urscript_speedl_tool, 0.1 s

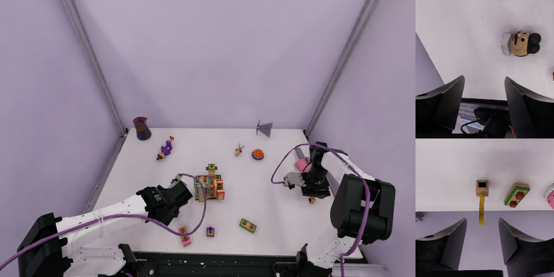R 467 735 403, 14 99 0, 6 0 100, 52. L -205 724 319, -22 80 56, 79 48 -38, 65. Camera 825, 0 71 70, 100 1 0

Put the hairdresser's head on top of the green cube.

speedl(in_tool([0.001, -0.001, 0.021, 0.00, 0.00, 0.00]), a=5) # right
rq_move(103) # right
speedl(in_tool([0.019, 0.020, 0.002, -0.36, -0.06, 0.99]), a=5) # left
rq_move(61) # left
